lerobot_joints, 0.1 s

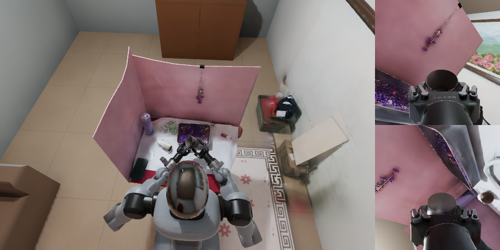R joints -79 70 13 108 149 -18 13, 482 -20 152, 74 67 3, -43 52 -74, 71. L joints 77 -59 0 -109 -61 -13 7, 481 3 176, 81 -56 15, -51 -58 63, 76. Camera -182 -7 1381, 55 3 -83, 6 -100 0
{"right_j1.pos": -78.7, "right_j2.pos": 69.5, "right_j3.pos": 12.6, "right_j4.pos": 107.7, "right_j5.pos": 148.7, "right_j6.pos": -18.1, "right_j7.pos": 12.9, "right_grip.pos": 70, "left_j1.pos": 77.3, "left_j2.pos": -58.7, "left_j3.pos": 0.4, "left_j4.pos": -108.6, "left_j5.pos": -61.2, "left_j6.pos": -12.7, "left_j7.pos": 6.9, "left_grip.pos": 74}

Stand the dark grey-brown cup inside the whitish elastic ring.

{"right_j1.pos": -78.7, "right_j2.pos": 69.5, "right_j3.pos": 12.5, "right_j4.pos": 107.7, "right_j5.pos": 148.6, "right_j6.pos": -18.1, "right_j7.pos": 12.8, "right_grip.pos": 96, "left_j1.pos": 77.4, "left_j2.pos": -58.7, "left_j3.pos": 0.6, "left_j4.pos": -108.7, "left_j5.pos": -61.2, "left_j6.pos": -12.6, "left_j7.pos": 6.9, "left_grip.pos": 34}
